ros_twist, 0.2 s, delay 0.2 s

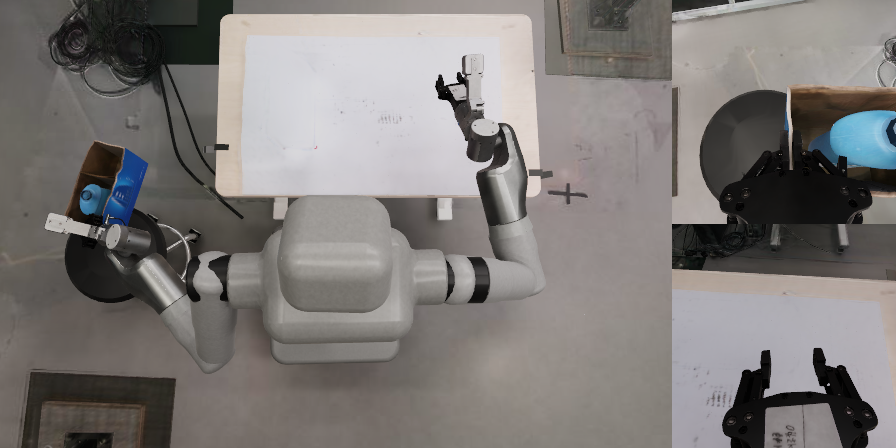R 512 -295 213, 83 11 -55, 14 -99 1, 41. L 133 668 108, 17 77 -61, 98 -21 1, 4. Camera -10 7 1323, 13 -1 -99, 1 -100 1

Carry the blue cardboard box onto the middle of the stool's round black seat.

right_twist: {linear: {x: 0.000, y: 0.000, z: 0.000}, angular: {x: 0.00, y: 0.00, z: 0.00}}
right_gripper: {position: 0.042}
left_twist: {linear: {x: -0.125, y: 0.039, z: -0.064}, angular: {x: -0.03, y: 0.00, z: 0.23}}
left_gripper: {position: 0.000}
